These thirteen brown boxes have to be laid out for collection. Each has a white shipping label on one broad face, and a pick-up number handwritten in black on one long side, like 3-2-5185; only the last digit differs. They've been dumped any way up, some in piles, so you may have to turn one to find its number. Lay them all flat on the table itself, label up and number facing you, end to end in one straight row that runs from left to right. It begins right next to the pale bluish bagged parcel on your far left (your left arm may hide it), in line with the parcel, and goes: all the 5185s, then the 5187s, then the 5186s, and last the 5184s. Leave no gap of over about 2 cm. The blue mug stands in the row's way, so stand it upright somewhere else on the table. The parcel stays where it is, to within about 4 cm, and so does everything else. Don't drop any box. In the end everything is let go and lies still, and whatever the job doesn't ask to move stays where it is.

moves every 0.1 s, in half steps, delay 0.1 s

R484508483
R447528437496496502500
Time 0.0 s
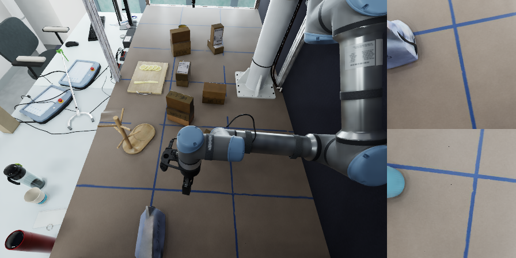C556 R503708719504600499493501600088 L497699318500600497521503598087

R403556371492494505500
R372582306489492507500
R394572330490494505500
R401576313488494505500
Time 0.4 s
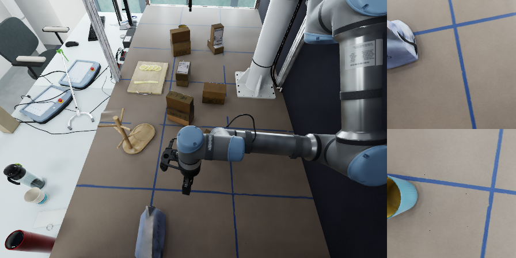C556 R493713707503600497491503600088 L497699318500600497521503598087

R425564339488494503500
R450548378490496503500
R470530419494496501500
R483516455
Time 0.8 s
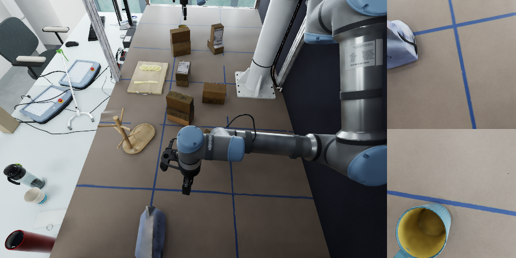C556 R483721687501600492488508599088 L497699318500600497521503598087

R492508477
R495504488
R497502494
hold
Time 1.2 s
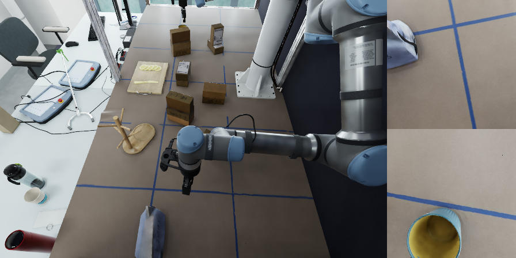C556 R482722684501600492488508599088 L497699318500600497521503598087

hold
hold
hold
hold
R496510500500500500465
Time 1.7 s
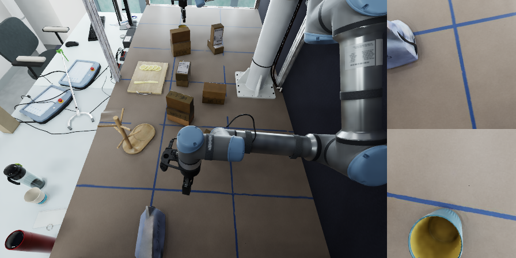C556 R482722684501600492487509599088 L497699318500600497521503598087

R490520499500500500465
R484530498500500500465
R481538496
R479542494500500500471
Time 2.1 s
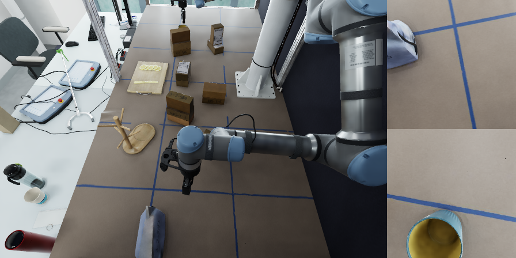C556 R481725683502600491487509599065 L497699318500600497521503598087

R481538496500500500488
R485540495500500500487
R491540495500500500486
R496542496500500500487
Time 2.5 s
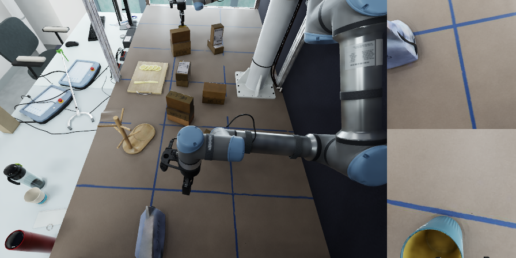C556 R479730683502600491487509599053 L497699318500600497521503598087

R498542496
R500540496500500500493
R500536496
R500532498500500502487
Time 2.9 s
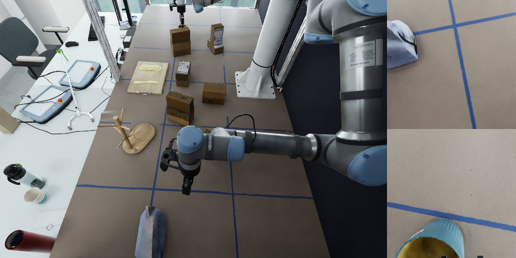C556 R479734682502600491487509599039 L497699318500600497521503598087

R500528498500502502487
R500520498500502500461
R500512500500500500461
R500506500500500500466
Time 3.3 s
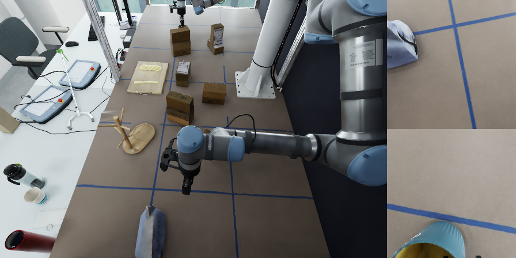C556 R479738682501600491488509599026 L497699318500600497521503598087

R500502500500500500474
R500502500500500500481
R500502500500500500493
R500500500500500500493
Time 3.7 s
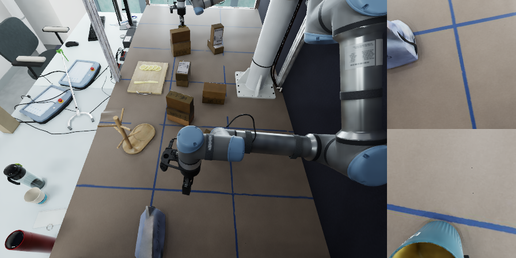C556 R479738682501600491488509599007 L497699318500600497521503598087

R500500500500500500493
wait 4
R500488500
R500476500
R500464500
R498454500
R498452502
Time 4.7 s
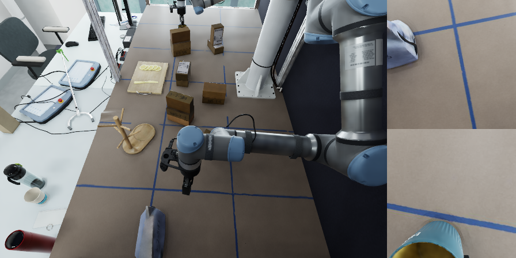C556 R479736682501600491488509599007 L497699318500600497521503598087

R500462502
R500472502
R500482502
R500490502
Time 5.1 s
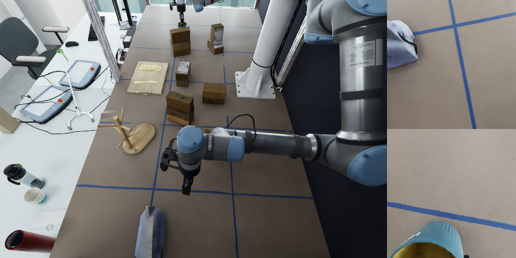C556 R479732682501600491488509599007 L497699318500600497521503598087

R500494502
R500496502
hold
hold
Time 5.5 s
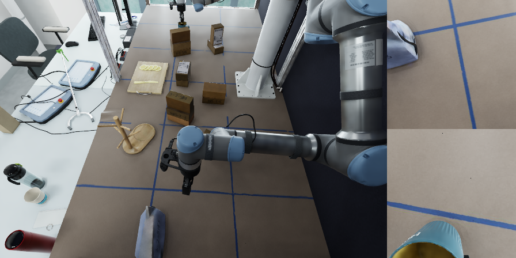C556 R479731682501600491488509599007 L497699318500600497521503598087

hold
R490502501
R462504502
R422506506
R376506508
R336500510
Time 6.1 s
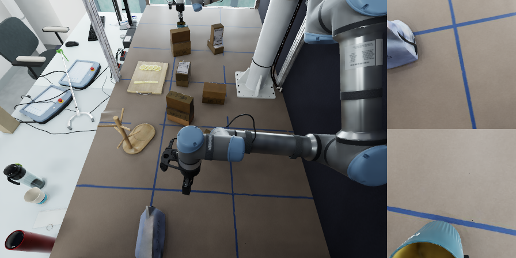C556 R473731683501600491488509599007 L497699318500600497521503598087

R304488510
R286472507
R281454504
R291440499
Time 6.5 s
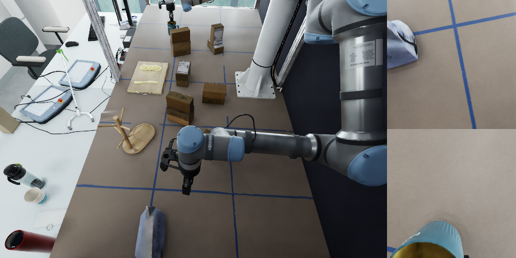C556 R450730684501600491488509599007 L497699318500600497521503598087

R311432497
R343432496
R385442495
R425460495
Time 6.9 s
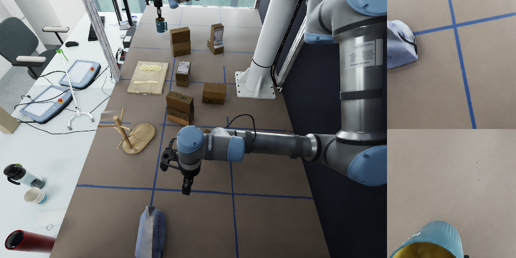C556 R428722684501600491488509599007 L497699318500600497521503598087

R457476496
R478488496
R490494497
R494496499
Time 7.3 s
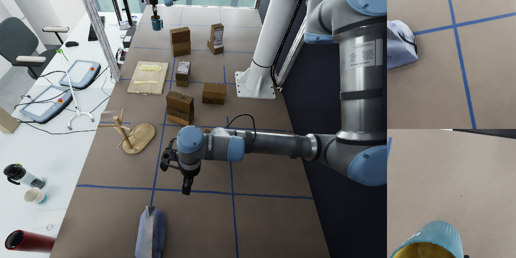C556 R423719684501600491488509599007 L497699318500600497521503598087

R498498498
hold
hold
hold
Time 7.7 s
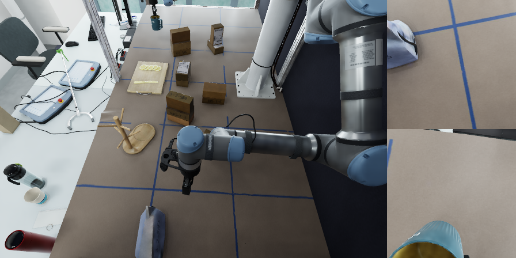C556 R422719684501600491488509599007 L497699318500600497521503598087

R500512500
R500524500
R500536500
R502546498
R502550496
R502540498
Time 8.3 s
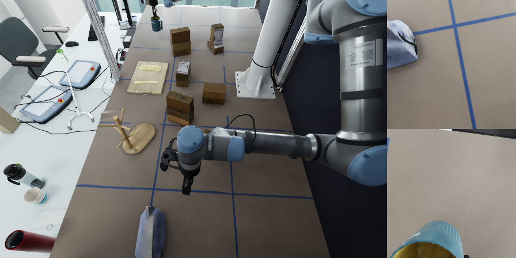C556 R422723684501600491488509599007 L497699318500600497521503598087

R502542498
R502542498
R502546498
R502550496
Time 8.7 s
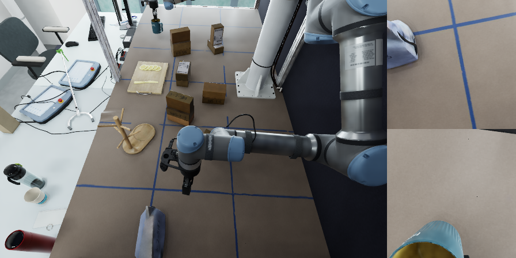C556 R422728684501600491488509599007 L497699318500600497521503598087

R502552496
R502540496
R502536498
R502534498
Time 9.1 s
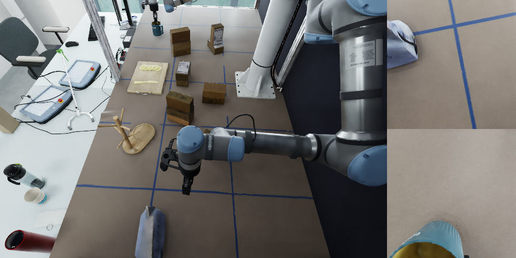C556 R422733684501600491488509599007 L497699318500600497521503598087

R502530498
R500528496
R500520496500500500533
R502514496500500500533
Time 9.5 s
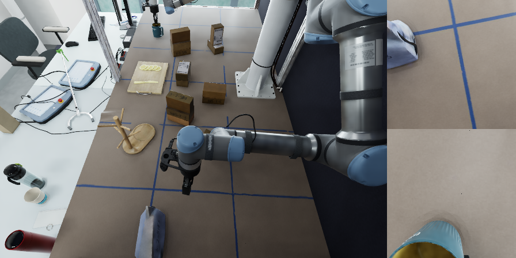C556 R422736684501600491488509599007 L497699318500600497521503598087

R502510498500500500533
R502506498500500500533
R502506498500500500528
R502504498500500500512
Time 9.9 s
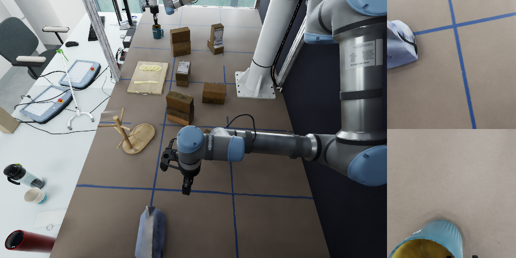C556 R422736684501600491488509599034 L497699318500600497521503598087

R502504498
hold
hold
hold
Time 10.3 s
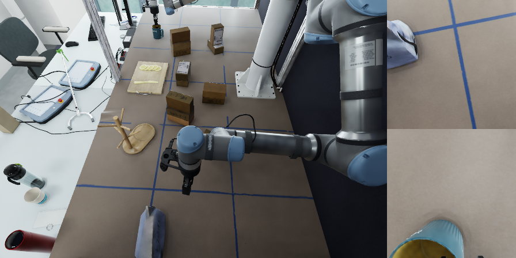C556 R423737683501600491488509599040 L497699318500600497521503598087

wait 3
R500488502500500500540
R500476502500500500540
R498464504500500500540
R499454506500500500540
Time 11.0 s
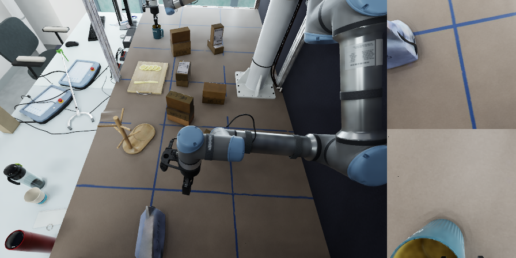C556 R423736683501600491488509599047 L497699318500600497521503598087

R497450508500500500540
R499448506500500500525
R499446506500500500510
R499446506500500500508
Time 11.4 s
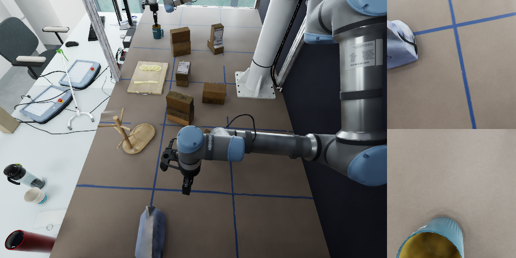C556 R423730684501600491488509599082 L497699318500600497521503598087

R499458506500500500505
R499470506
R498482504
R498490504
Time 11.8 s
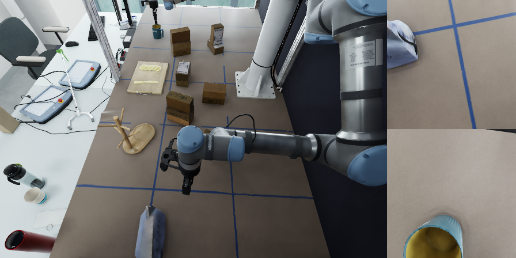C556 R423726684502600491488509599087 L497699318500600497521503598087

R498494502
hold
hold
hold
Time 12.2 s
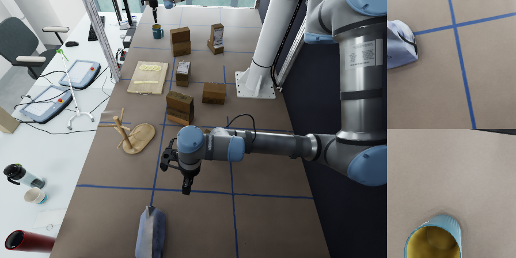C556 R422725685501600491488509599087 L497699318500600497521503598087

hold
hold
L496500504
L484500518500500496500
L466498540499502490500
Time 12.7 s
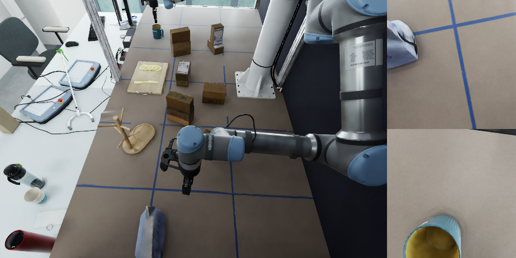C556 R422725685501600491488509599087 L497699319500600497521503598087

L447498568496504484500
L429496598496504478500
L417492631495506472500
L412488666493506467500
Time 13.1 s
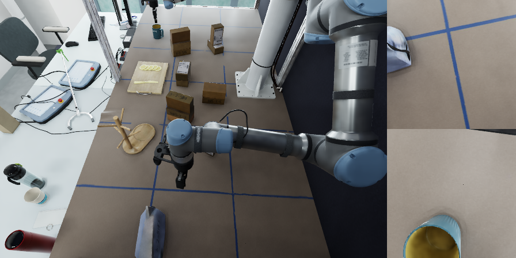C556 R422725685501600491488509599087 L491698326506600496523503597087

L414482700492508463500
L421474729492508459500
L437466756490510457500
L458470703493508467500
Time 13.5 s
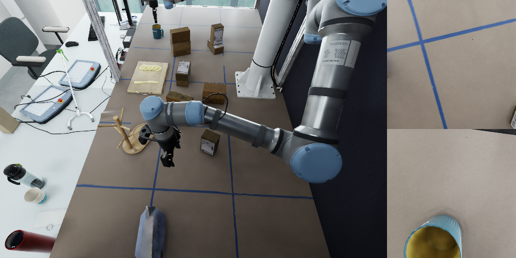C556 R422725685501600491488509599087 L479696351523597492526502596087

L475462716491508467500
L493454726491508467500
L509442746490508463500
L512452698493506471500
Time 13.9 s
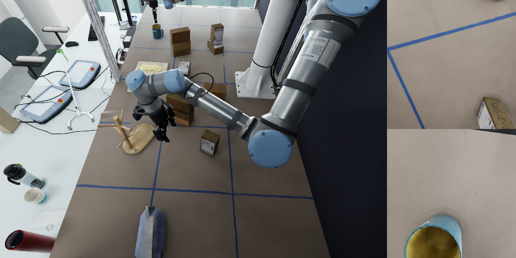C556 R422725684501600491488509599087 L476691378536592487530502595087

L526446702491508471500
L538440697491508473500
L548436698491508473500
L553434686491508473500
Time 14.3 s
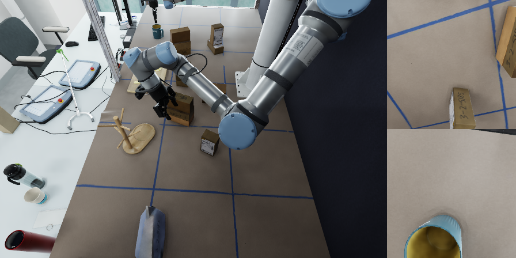C556 R422725684501600491488509599087 L479684403546587483533501594087

L552440658494506477500
L544452618494504482500
L530468577497502488500
L519482544497502494500
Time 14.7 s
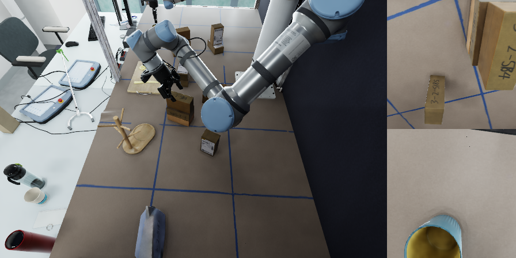C556 R422725684501600491488509599087 L485678421554582480535501594087

L510492523
L505496512
L503498506
L500498504
